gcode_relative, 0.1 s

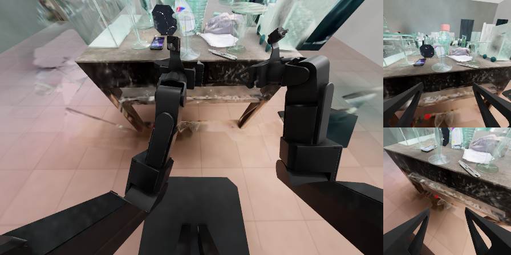R 600 -181 71, 73 46 -50, 53 -85 0, 70. L 595 55 107, 99 -15 0, -15 -99 0, 99. Base. Camera 217 26 312, 51 -1 -86, 1 -100 1

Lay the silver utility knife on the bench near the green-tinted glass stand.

T1 G91 G1 X0.0 Y0.0 Z0.0 A0.0 B0.0 C0.0 S69.7
M100 (base) 5.0 0.0 0.0
